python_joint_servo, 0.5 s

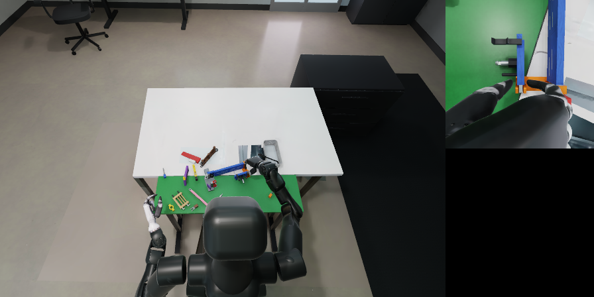R joints -49 -24 23 10 -45 14 60, 529 -137 86, -7 30 -95, 96 27 2, 20, tips 2 92 166, 2 133 184, -10 96 122, -27 101 119, -48 106 117. L joints 13 30 -2 -19 -10 -11 36, 360 341 168, 82 -53 21, 42 82 40, 15, tips -4 106 162, -3 143 171, 7 110 114, 24 113 115, 42 111 114. Camera -88 40 1249, 56 -3 -83, -4 -100 1
right.servo_j([-0.860, -0.418, 0.406, 0.167, -0.779, 0.243, 1.051])
right.gripper.move(0.020)
right.move_thumb(0.002, 0.092, 0.166)
right.move_index(0.002, 0.133, 0.184)
right.move_middle(-0.010, 0.096, 0.122)
right.move_ring(-0.027, 0.101, 0.119)
right.move_little(-0.048, 0.106, 0.117)
left.servo_j([0.220, 0.517, -0.036, -0.335, -0.174, -0.197, 0.627])
left.gripper.move(0.015)
left.move_thumb(-0.004, 0.106, 0.162)
left.move_index(-0.003, 0.143, 0.171)
left.move_middle(0.007, 0.110, 0.114)
left.move_ring(0.024, 0.113, 0.115)
left.move_little(0.042, 0.111, 0.114)

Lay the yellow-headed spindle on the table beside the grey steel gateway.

right.servo_j([-0.878, -0.418, 0.404, 0.131, -0.727, 0.232, 1.098])
right.move_thumb(0.002, 0.093, 0.166)
right.move_index(0.002, 0.132, 0.184)
left.gripper.move(0.020)
